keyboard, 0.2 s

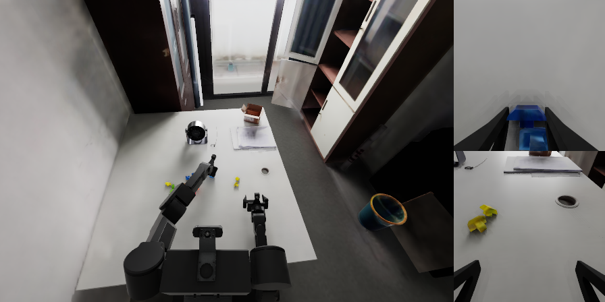R 178 1097 537, -1 36 93, 100 -2 2, 99. L -91 1135 743, 18 89 41, 92 -1 -39, 37. Camera 1158, 1 77 63, 100 -1 0

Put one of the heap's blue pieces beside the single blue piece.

L> d1 x5
